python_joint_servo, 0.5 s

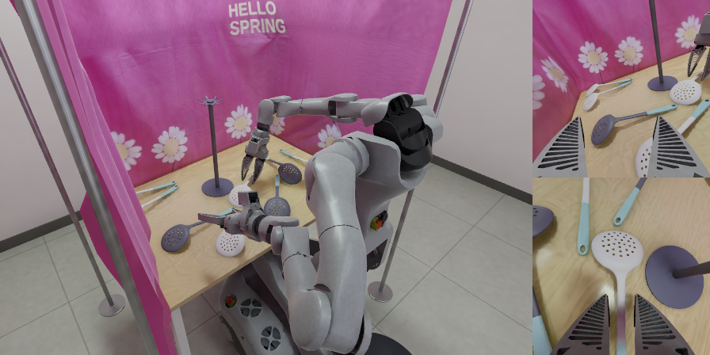R joints -11 -22 -83 -47 5 11 73, 608 -34 41, -2 36 -93, 85 50 17, 43. L joints 168 41 -23 -165 -24 22 33, 356 283 175, 92 5 -39, -8 -95 -32, 119. Camera -391 696 897, 63 -53 -57, -64 -77 0
right.servo_j([-0.193, -0.376, -1.447, -0.826, 0.092, 0.191, 1.266])
right.gripper.move(0.043)
left.servo_j([2.925, 0.710, -0.400, -2.877, -0.424, 0.376, 0.569])
left.gripper.move(0.119)

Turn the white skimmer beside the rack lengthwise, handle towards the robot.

right.servo_j([-0.169, -0.349, -1.536, -0.776, 0.149, 0.221, 1.229])
right.gripper.move(0.044)
